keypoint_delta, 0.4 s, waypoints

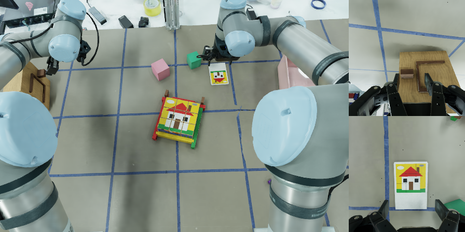R 160 756 580, 0 100 0, -100 0 -5, 87. L -521 678 524, -64 76 -13, 18 -1 -98, 50. Camera 801, -4 91 41, 100 4 0

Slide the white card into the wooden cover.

R500500500504500500496499499 L494508510489488499488487489
